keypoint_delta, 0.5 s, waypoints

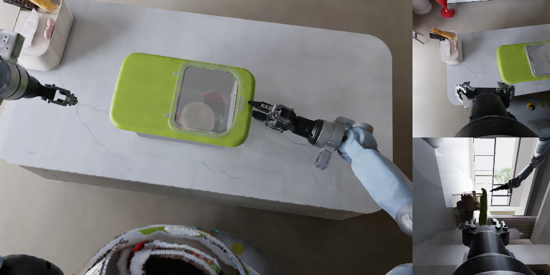R 120 942 375, -93 -1 36, 1 -100 -1, 59. L -358 852 369, 10 96 26, 95 -2 -30, 103. Camera 1078, 0 96 30, 100 0 0

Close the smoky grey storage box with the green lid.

R541492483499541499499460499 L500500500505500499495500500
